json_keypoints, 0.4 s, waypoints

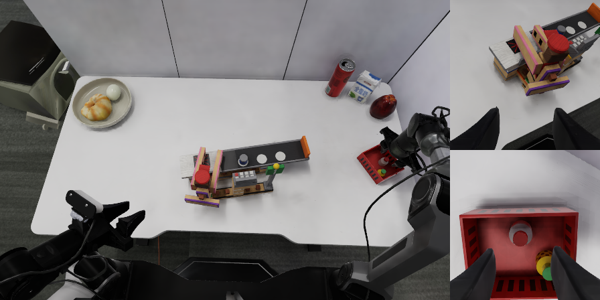R 359 -485 72, 9 -16 -98, -88 -48 0, 41. L 122 212 261, 60 -48 -64, -43 -87 25, 40. Camera 2 0 859, 42 3 -91, 4 -100 -1
{"right": {"points": [348.6, -466.1, 190.2, 386.1, -470.4, 72.2, 332.1, -499.7, 72.1]}, "left": {"points": [49.9, 269.8, 337.4, 109.5, 185.9, 268.7, 135.3, 238.4, 253.6]}}

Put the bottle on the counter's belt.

{"right": {"points": [353.1, -470.7, 166.9, 390.9, -473.1, 48.9, 336.8, -503.7, 48.5]}, "left": {"points": [50.1, 270.0, 337.5, 109.9, 186.4, 268.7, 135.4, 238.5, 253.7]}}
